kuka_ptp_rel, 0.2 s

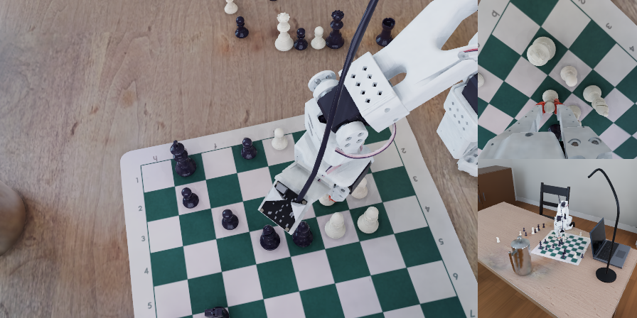R joints -20 0 28 62 123, 164 66 31, -1 1 -100, -77 64 2, 10. Camera 212 268 511, 10 -46 -88, -99 -2 -11

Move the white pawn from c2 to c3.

PTP_REL {A1 1.12, A2 0.05, A3 -0.55, A4 0.13, A5 -0.15}
GRIP(22.3)
